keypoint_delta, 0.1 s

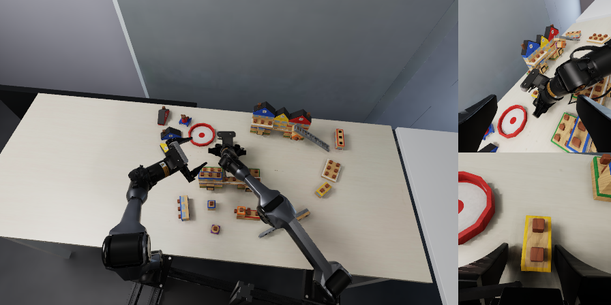R 20 1040 650, 3 70 71, 100 1 -5, 59. L -97 820 490, 71 29 64, 52 39 -76, 97. Camera 1056, 2 86 51, 100 -3 0

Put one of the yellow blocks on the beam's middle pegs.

R504499502508503497499501496 L500500500502501497498498503
